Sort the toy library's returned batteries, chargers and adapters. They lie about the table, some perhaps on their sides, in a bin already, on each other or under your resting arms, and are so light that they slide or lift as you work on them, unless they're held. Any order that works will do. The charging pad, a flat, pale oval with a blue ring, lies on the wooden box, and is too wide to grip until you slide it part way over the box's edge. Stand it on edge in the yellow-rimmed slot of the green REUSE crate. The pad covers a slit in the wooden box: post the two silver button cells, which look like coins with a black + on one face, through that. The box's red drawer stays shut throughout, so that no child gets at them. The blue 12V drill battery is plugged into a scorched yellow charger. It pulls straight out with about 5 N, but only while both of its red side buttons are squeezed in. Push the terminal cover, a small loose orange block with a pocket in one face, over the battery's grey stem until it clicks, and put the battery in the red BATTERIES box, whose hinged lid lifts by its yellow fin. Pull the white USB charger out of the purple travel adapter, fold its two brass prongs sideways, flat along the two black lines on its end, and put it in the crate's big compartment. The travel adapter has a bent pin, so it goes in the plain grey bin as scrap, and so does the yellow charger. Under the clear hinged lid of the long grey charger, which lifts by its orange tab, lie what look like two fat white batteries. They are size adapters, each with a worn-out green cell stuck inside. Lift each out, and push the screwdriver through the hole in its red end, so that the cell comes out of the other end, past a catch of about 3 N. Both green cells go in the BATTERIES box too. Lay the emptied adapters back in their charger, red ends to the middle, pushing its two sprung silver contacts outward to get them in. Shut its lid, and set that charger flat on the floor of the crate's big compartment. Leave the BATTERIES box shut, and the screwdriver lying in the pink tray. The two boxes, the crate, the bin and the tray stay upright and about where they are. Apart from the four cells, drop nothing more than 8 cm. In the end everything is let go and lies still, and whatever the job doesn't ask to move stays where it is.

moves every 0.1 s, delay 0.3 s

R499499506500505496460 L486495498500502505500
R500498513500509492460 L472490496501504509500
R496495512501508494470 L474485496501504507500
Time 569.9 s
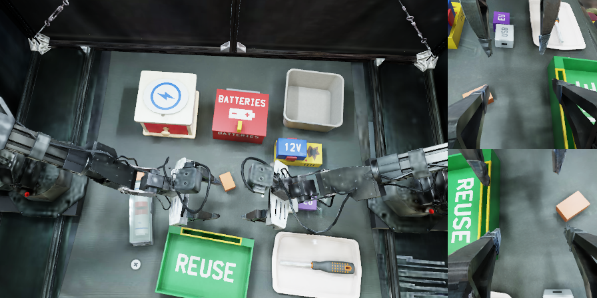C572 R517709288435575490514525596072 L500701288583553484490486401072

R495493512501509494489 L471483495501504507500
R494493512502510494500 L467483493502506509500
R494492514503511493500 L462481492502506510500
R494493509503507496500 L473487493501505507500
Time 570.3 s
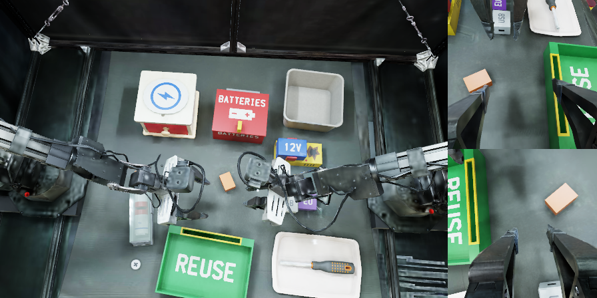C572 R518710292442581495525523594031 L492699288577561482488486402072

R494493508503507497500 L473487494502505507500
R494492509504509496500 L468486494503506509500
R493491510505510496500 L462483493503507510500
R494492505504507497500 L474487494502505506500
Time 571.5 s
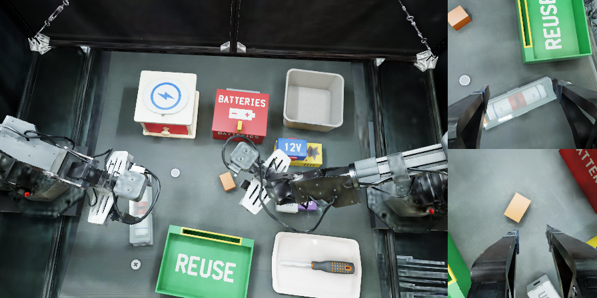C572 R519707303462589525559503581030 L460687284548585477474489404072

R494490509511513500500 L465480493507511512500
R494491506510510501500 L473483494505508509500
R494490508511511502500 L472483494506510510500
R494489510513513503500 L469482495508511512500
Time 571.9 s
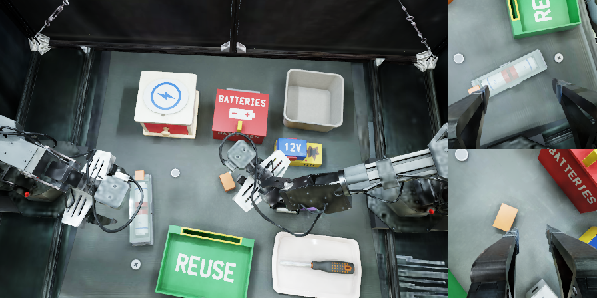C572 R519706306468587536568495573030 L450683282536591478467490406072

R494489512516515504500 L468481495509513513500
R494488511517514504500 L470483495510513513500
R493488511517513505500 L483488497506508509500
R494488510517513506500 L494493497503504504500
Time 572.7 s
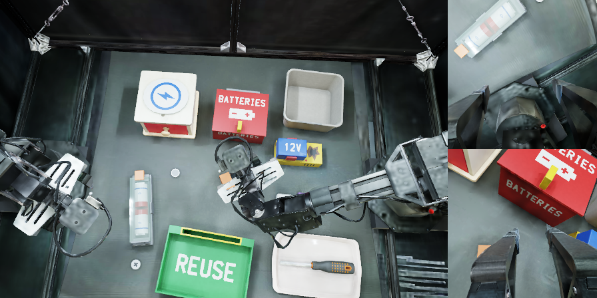C572 R518704314485569571589478540030 L430676280507599490448495415072

R495486508519510511500 L503497498
R495486508519510511500 L503496497
R495486507519509512500 L503497498
R495487507519509512500 L502497498
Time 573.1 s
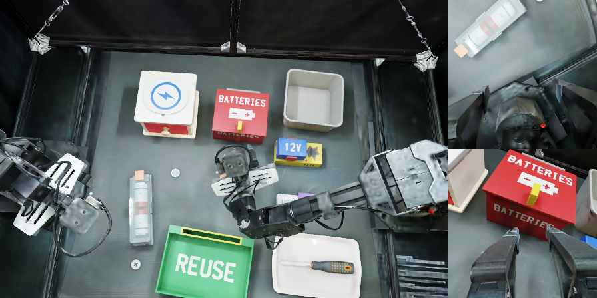C572 R518703318494548587596478518030 L430676280506599490448495415072

R495488508519508513500 L502497498
R496488508517508512500 L502497498
R497488507513506510500 L502497498
R498492505509504508500 L502497498
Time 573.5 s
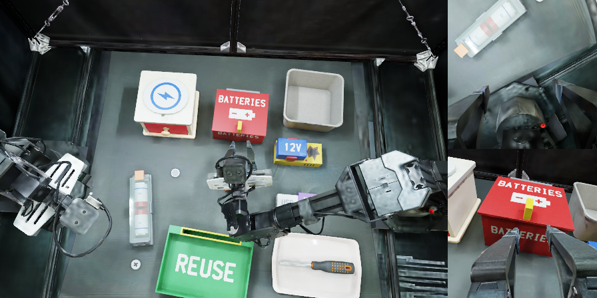C572 R517703321500530595599485505030 L430676280507599490448495415072

R498495504508503508500 L502497498
R497497503508503508500 L502497498
R498496504507503507500 L502498499
R498494502505502505500
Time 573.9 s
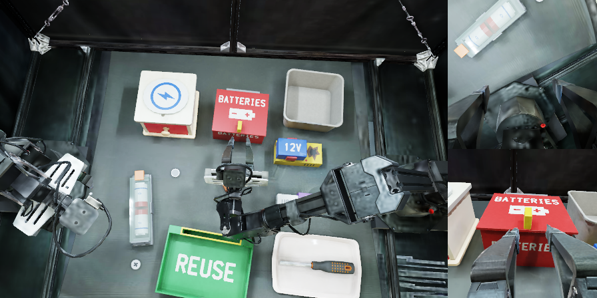C572 R516703323505514599600494496030 L430676280507599490448495415072

R498492501503501504500
R498491499502500504500 L501499499
R498491499501500503500
R498491499501500503500
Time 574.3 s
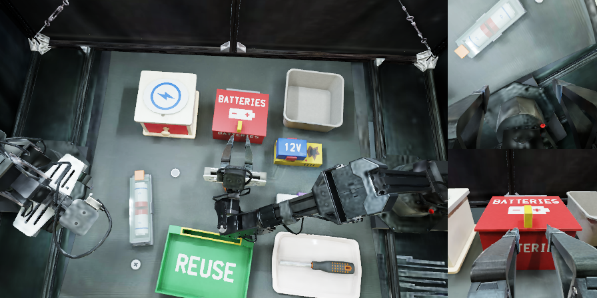C572 R516705324508507599600499492030 L431675279507599490448495415072

R498491499501500503500
R498491499501500503500
R498491499501500503500
R498491499501500503500
R498491499501500503500
R498491499501500503500
R498491499501500503500
R498491499501500503500
R498491499501500503500
R498491499
R498491499501500503500
R498491499
R498492499
R498492499
R499492499
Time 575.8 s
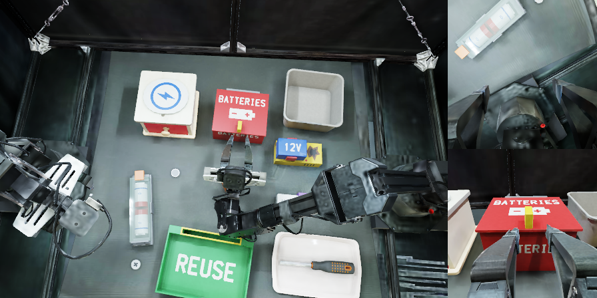C572 R516705325507507600600499493030 L431675279507599490448495415072

R499492499
R499493499
R499493499
R498492499
R499492499
R499493506501501503500
R499493511501500504500
R499493511501500504500
R500494511
R501494509
R501492510
R502491512
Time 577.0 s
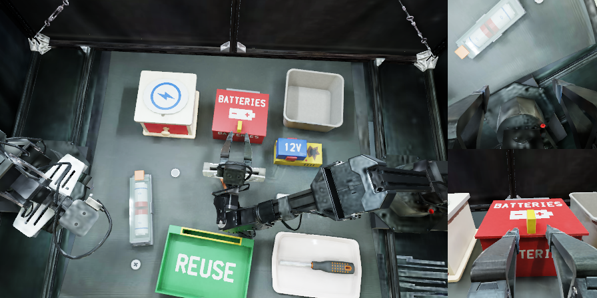C572 R516705327507506600600501493030 L431675279507599490448495415072

R503491514
R503491516500502502500
R504491515500503502500
R503491513500502502500
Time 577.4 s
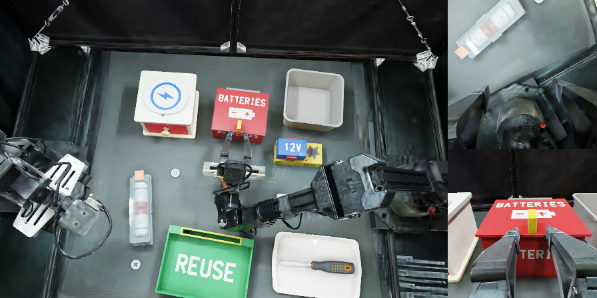C572 R515705329505506600600501495030 L431675279507599490448495415072

R504490510500502502500
R503490508500502503500
R503491507500502503500
R503490507500502503500
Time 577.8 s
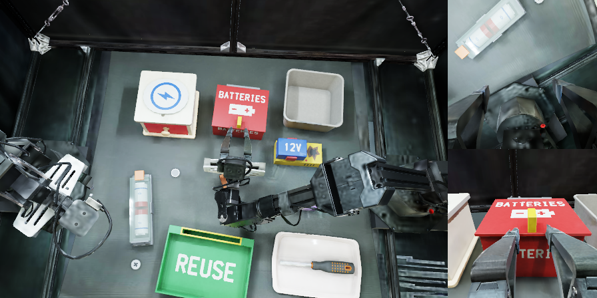C572 R516705331506506600600501494030 L431675279507599490448495415072

R503490507500502503500
R503491507500502503500
R503490507500502503500
R503489507500502503500
R503490507500502503500
R503490507500502503500
R503490507500502503500
R503490507500502503500
R503490507500502503500
R503490507500502503500
R503490507500502502500
R503490507500502503500
R503490507500502503500
R503490507500502503500
R503490507500502502500
R503490507500502503500
R503490507500502502500
R503490507500502503500
R503490507500502503500
R503490507500502502500
R504486510500503504500
R506481514501504505500
R505481514501504505500
R505484511501503504500
R504487507500502503500
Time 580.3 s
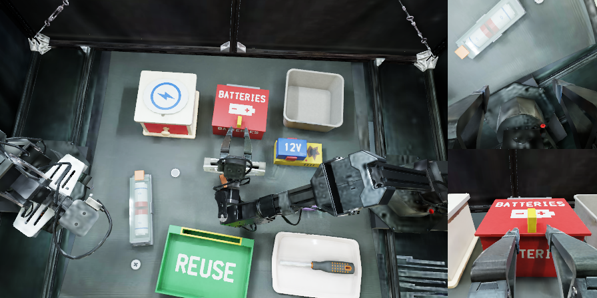C572 R516705331506506600600501494030 L431675279507599490448495415072

R502488502500501503500
R501488500500500503500
R501488499
R500488499500500503500
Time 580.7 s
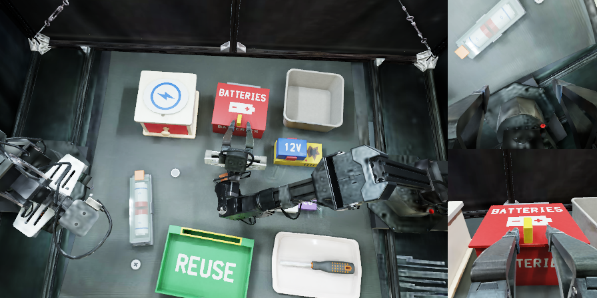C572 R517704335509505599600502491030 L431675279507599490448495415072

R500488499500500503500
R500488500500500503500
R500489500500500503500
R500488499500500503500
R500488499500500503500
R500488499500500503500
R500488499500500503500
R500488499500500503500
R500488499500500503500
R500488499500500503500
R500488499500500503500
R500488499500500503500
R500488499500500503500
R501488500500501503500
R500488499500500503500
R500488499500500503500
R500488499500500503500
R501488500500501503500
R499487497500500504500
R498486494500499504500
R498486492500499504500
R498486493500499504500
R498486494501499504500
R499486495501500504500
R499486496500500504500
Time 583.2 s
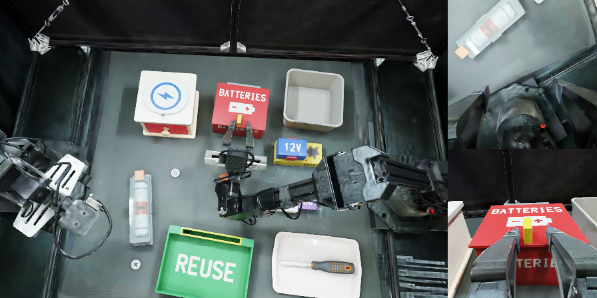C572 R517703334508506599600502491030 L431675279507599490448495415072

R498487496500500504500
R499488496500499503500
R498487496500499504500
R498487496500499504500
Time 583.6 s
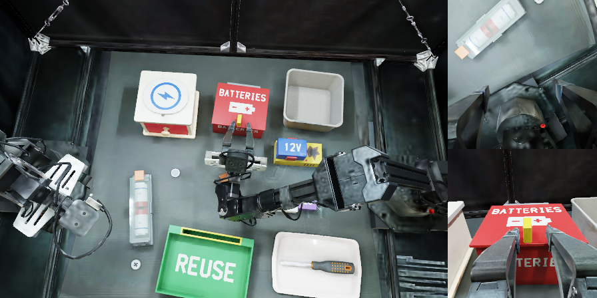C572 R517703334508505599600503491030 L431675279507599490448495415072

R498487496500499504500
R498487496500499504500
R498487496500499504500
R498487496500499504500
R498488496500499503500
R499487496501500503500
R499487496501500503500
R498487496500499504500
R498488496500499504500
R498488496500499503500
R498488496500499503500
R498487496500499503500
R498487496500499503500
R498488496500499503500
R498488496500499503500
R498488496501499503500
R498487496500499504500
R499487496500500503475
R499488496500500503475
R499488496500500503488
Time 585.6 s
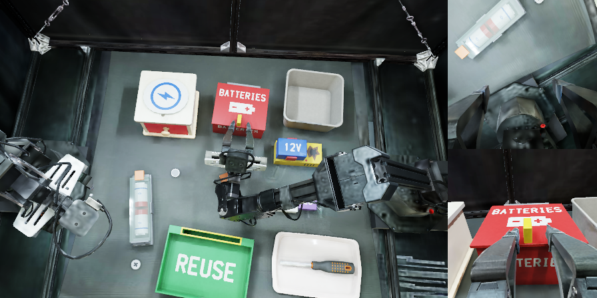C572 R517703334508505600600503492030 L431675279507599490448495415072

R499488496500500503500
R498488496500499503500
R499488496500500503500
R499488496500500503491
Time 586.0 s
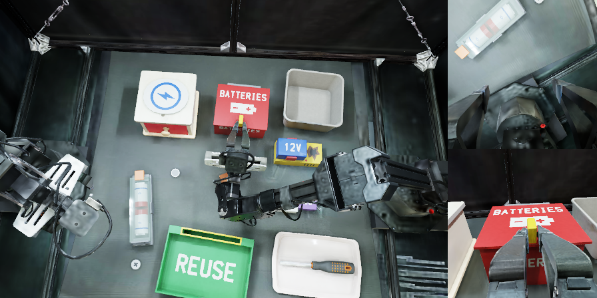C572 R517703334508505600600503492010 L431675279507599490448495415072

R499488496500500503491
R499488496500500503491
R499488496500500504491
R499487496500500504491
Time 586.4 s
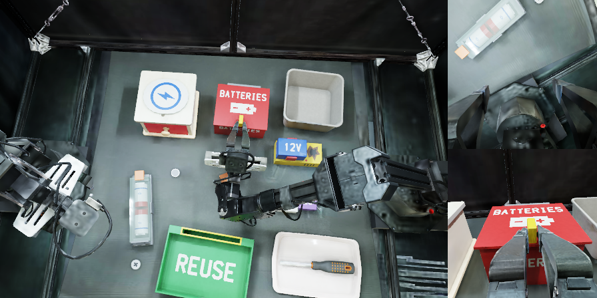C572 R517703334508505600600503492010 L431675279507599490448495415072

R499487496500500503491
R499482498494500504491
R499477499488500504491
R499474501482499505491
R500473503479499505491
R501472505477499505491
R500473507477499505491
R501475508477499505491
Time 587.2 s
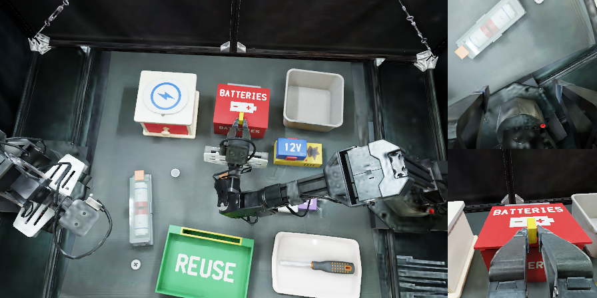C572 R517699334508520598600503491010 L431675279507599490448495415072

R501477509476499505491
R500478510476500505491
R500479512476500505491
R501482514476501505491
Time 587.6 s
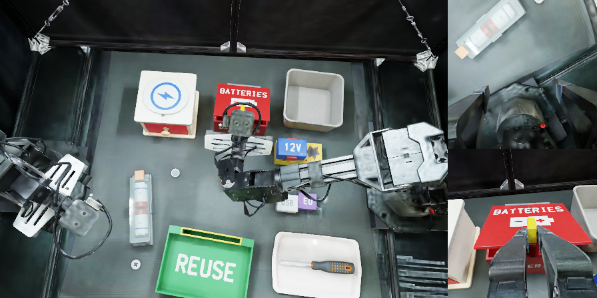C572 R517692337506546589600503491010 L431675279507599490448495415072

R501483516476501505491
R502485517476501504491
R502487518475501504491
R502489519475502504491
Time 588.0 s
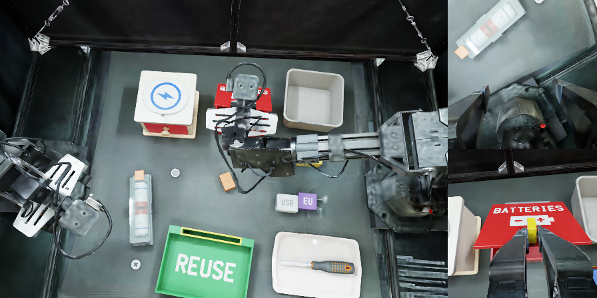C572 R518686341504569573600504491010 L431675279507599490448495415072

R502492520476502504491
R503495520476502504491
R503497520476502503491
R503499522476503502491
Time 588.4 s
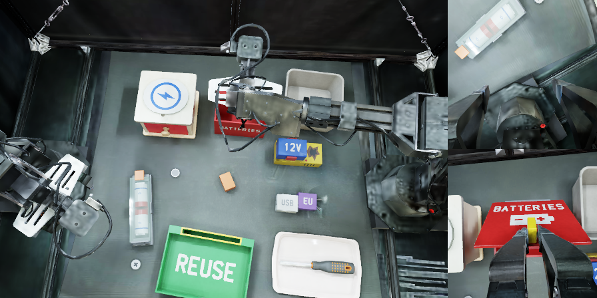C572 R518681347501586550599504490010 L431675279507599490448495415072

R504503523476503501491
R503505515483502501491
R503507513485502500491
R503508512485501500491
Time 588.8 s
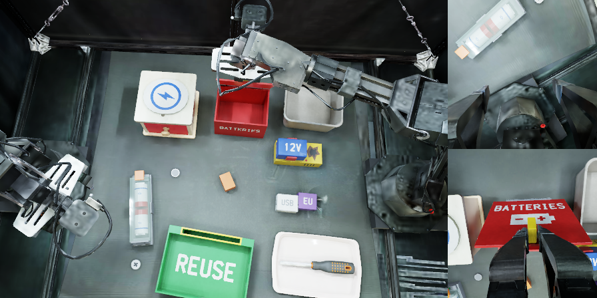C572 R519677354497597525599506489010 L431675279507599490448495415072

R503509513485501499491
R503510510489501499491
R503512508490501499491
R504512508490501498491
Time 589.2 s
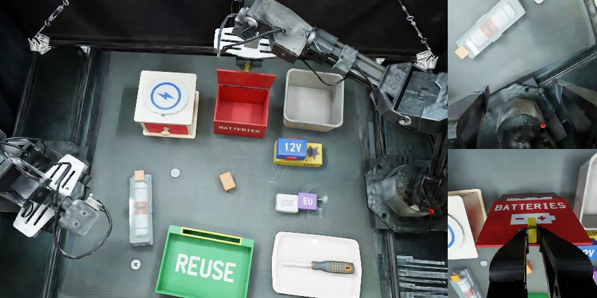C572 R519676359495600508599506487010 L431675279507599490448495415072

R503512508489501498491
R503513509489501498491
R503513507491501498491
R503512504494501498491
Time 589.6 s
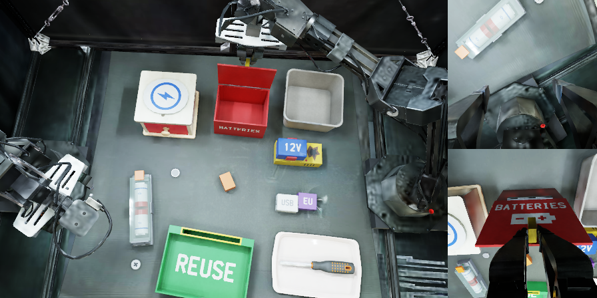C572 R520676361493600497599507486010 L431675279507599490448495415072

R502512502496500498491
R503512501497500497491
R502512501498501497491
R503512500498500497491
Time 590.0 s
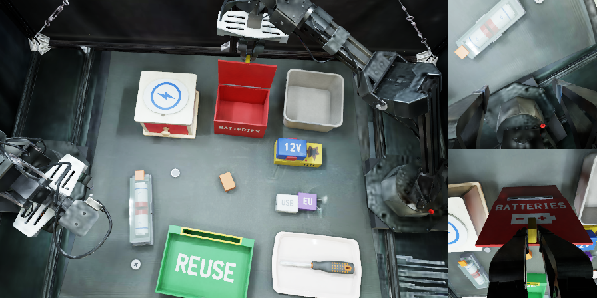C572 R520676363492599491599507486010 L431675279507599490448495415072

R502511501498500497491
R502512501498500497491
R503513500498501497491
R502512500498501497491
R503513499498500497491
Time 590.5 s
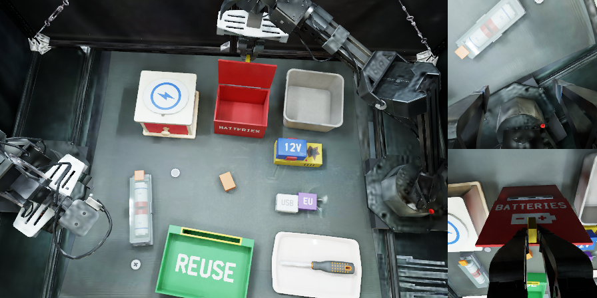C572 R520676364492599490599507485010 L431675279507599490448495415072

R503512500498500497491
R503514500498500497491
R503514500498500497491
R503511504499501497491
R503509507500501497491
R503507509500500496491
R504505512502500496491
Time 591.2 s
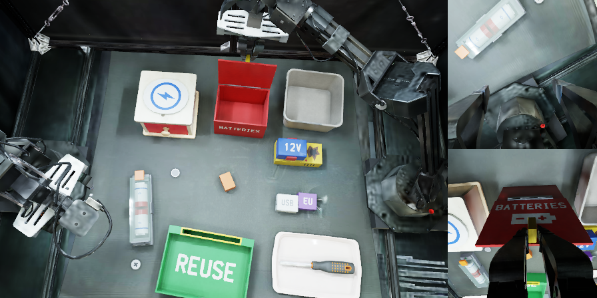C572 R520676364491599490599507485010 L431675279507599490448495415072

R504506511
R504506508
R503506507
R503506506
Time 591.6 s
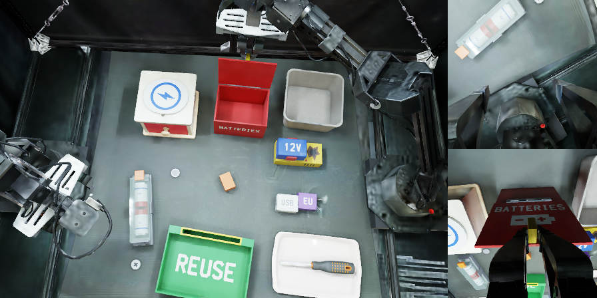C572 R520676365494599490599505486010 L431675279507599490448495415072

R504505505
R504506505
R504506505
R503505505
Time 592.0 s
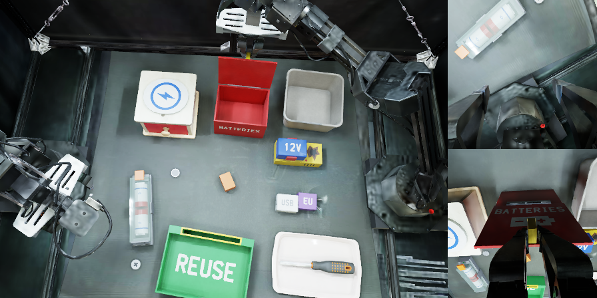C572 R520676366494599491599505486010 L431675279507599490448495415072

R503505504
R504506505
R504506505499501499518
R503506504499501499518
R503504504500501499513
R501498501
R500496499
R499495499
R499495498
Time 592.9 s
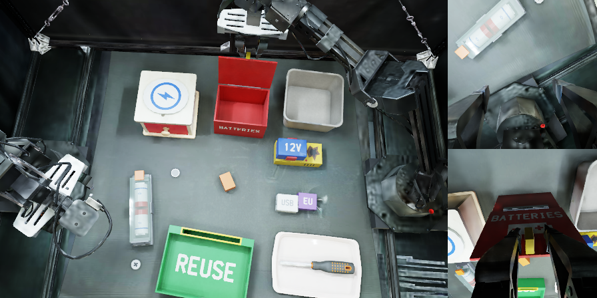C572 R521679367496599491599502485025 L431675279507599490448495415072

R499496498
R499495499
R499495499
R499495499
R501480497502499503500
R502465495503498505500
R501465495503498505500
R507461486503494505500 L510502504500499499500
R512460477503490505500 L521504508499498498500
R516459471502488504500 L528505511499496497500
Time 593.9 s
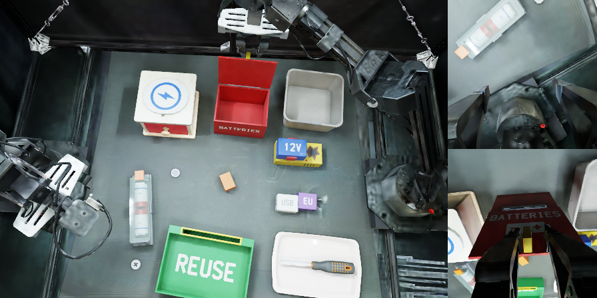C572 R522677367496599491599502485025 L431675279507599490448495415072

R517467467502486504500 L533505514499495497500
R519477466502485503500 L537505514499495496500
R519481466503484503500 L540506515499495496500
R518486467503484504500 L541506516498495495500
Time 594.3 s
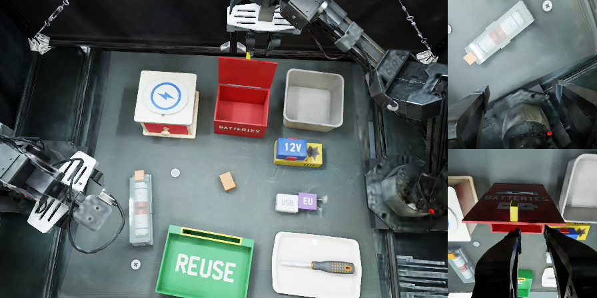C572 R527668361495600492600505495026 L437677281509599490449496414072

R517490469503484504500 L542506516498495495500
R516493471503484504500 L541505517498495495500
R516494472502484504500 L541505515498496495500
R516495472502484504500 L541505516499495495500
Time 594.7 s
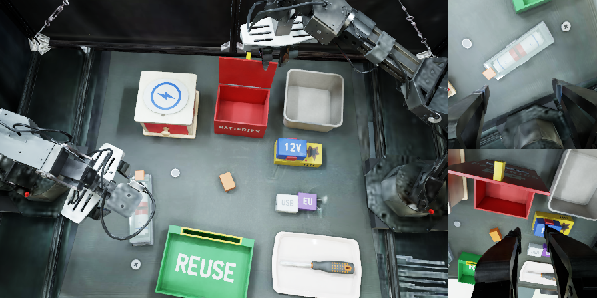C572 R533664351495600493599506514026 L451679286514598489454497411072

R516495472502484504500 L541505516499495495500
R516496471502484504500 L542504516498496495500
R515496470502483504500 L542504516498496495500
R515497471502484504500 L542503517498495495500
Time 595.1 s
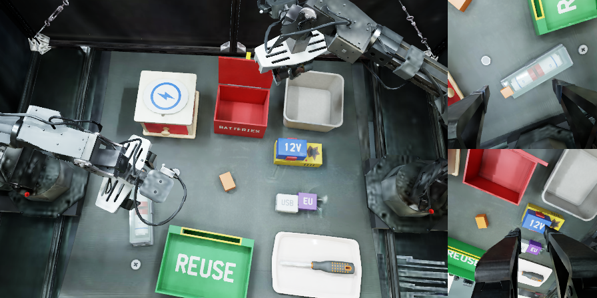C572 R539664343494600494594508533026 L465682291519598489459498409072

R515498471502484504500 L541504517499495495500
R515498471502484504500 L541503517499495494500
R516498471502484504500 L541502518499495494500
R515499471501484503500 L541502518499495494500
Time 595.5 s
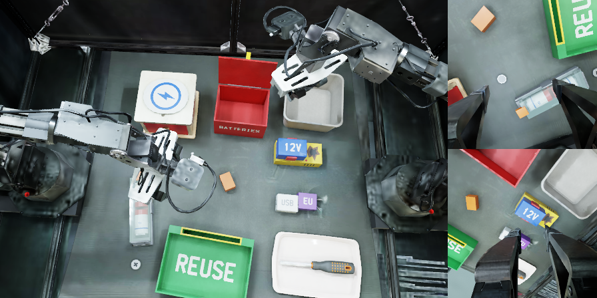C572 R545664335492600495586510551026 L479685296523597488463497407072

R515499472501484503500 L542501518499495494500
R515501472501483503500 L542502517498496494500
R515501472501483503500 L541501518498496494500
R515501471501484503500 L541500519499495494500
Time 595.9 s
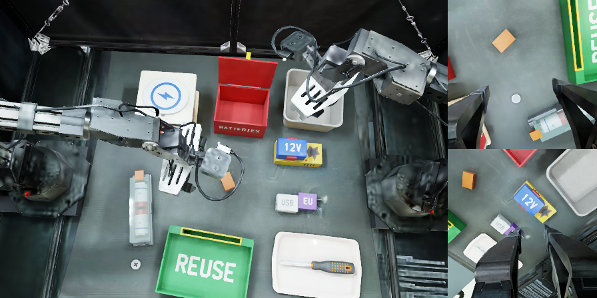C572 R550664326490599495574511566026 L492688301528595489469498405072

R515501471501484503500 L541500518499495494500
R515501472502484503500 L542500518499495494500
R515502472502484503500 L541498519499495493500
R515502472501484503500 L541497519499495493500
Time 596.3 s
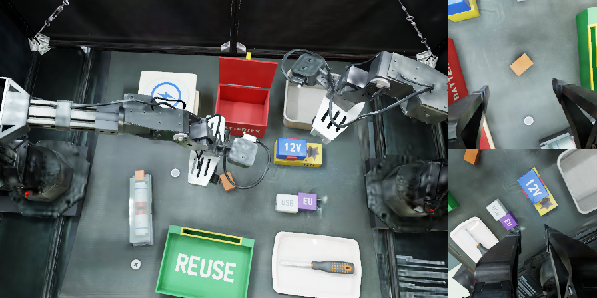C572 R556664318488599496560511579026 L506691306532594488473497404072

R515502473501483502500 L541497519499495493500
R516503473501483502500 L542497520499494494500
R516504472501484502500 L542496519499494494500
R515504473501484502500 L541495520499494493500
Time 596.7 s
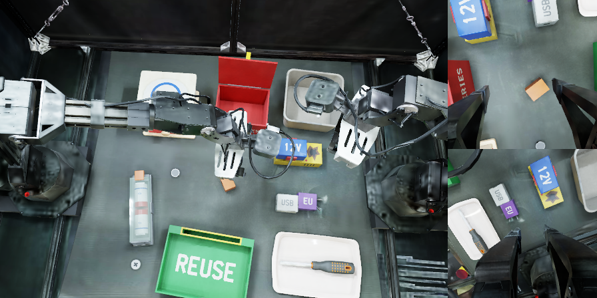C572 R561664309485599496543510590026 L520694311537592489477497403072

R514505474501483501500 L540495520499495493500
R514505474502483501500 L540494520499495493500
R517509471502481500500 L538498519499495493500
R519512468502478499500 L534503517499495494500
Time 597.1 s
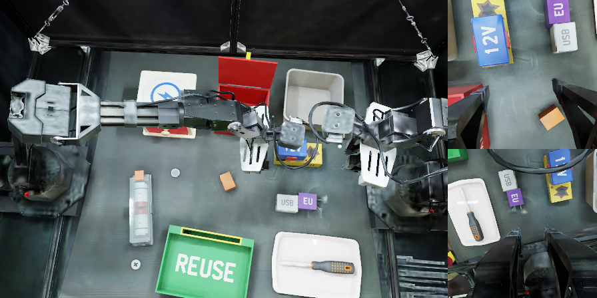C572 R565665302484598495528510596026 L532697316540591490482497402072

R519515467502476498500 L522498512499496495500
R518516469503476498500 L512489508499498496500
R511513479502484498500 L506483505500499496500
R509513483502486498500 L504482504500499496500
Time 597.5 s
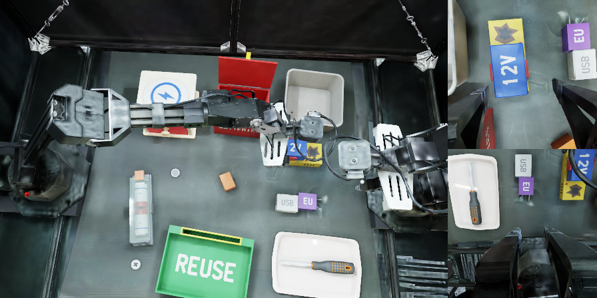C572 R571667292484599493502507600026 L545703321544589491487496401072

R508514485502487497500 L503483505500499496500
R509514483502486497500 L503483505500499496500
R506511487501490498500 L503483505500499496500
R505511489501491498500 L503482505500499496500
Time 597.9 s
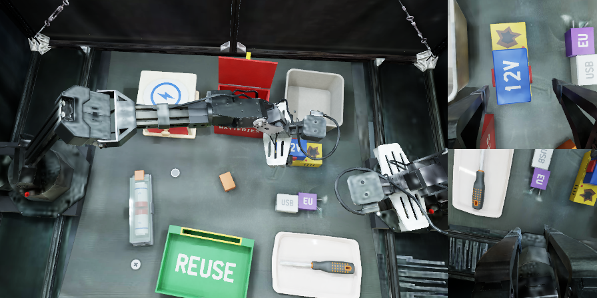C572 R575671285487599493482504598026 L547704321545589491488496401072

R505510491501492498500 L502483505500499497500
R505509491501492498500 L502482505501499497500
R504509492501493497500 L502483505501499496500
R504509492501494497500 L503483505500499496500
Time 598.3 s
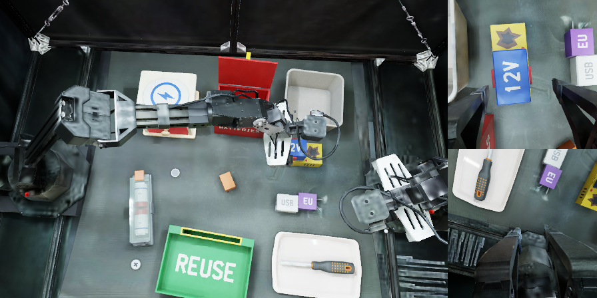C572 R577673281489599493471503596026 L547703321545589490488495401072

R503509492501494497500 L502483504500499496500
R503509492501494497500 L501484504500499497500
R502508493501495498500 L502484505500499497500
R501506495501497498500 L502484505500499497500
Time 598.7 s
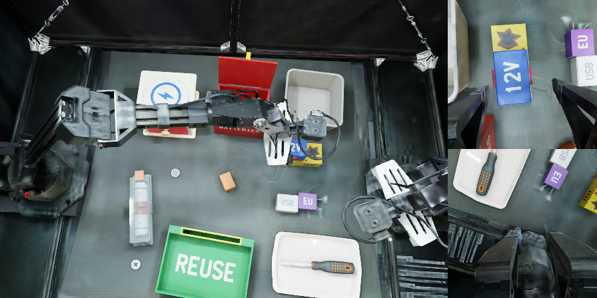C572 R578675279491599494464503593026 L547703321545589491488496401072

R501505496 L501483505500499497500
R500504498 L502484505500499497500
R500504498 L502483505500499497500
R500504497 L502484505500499497500
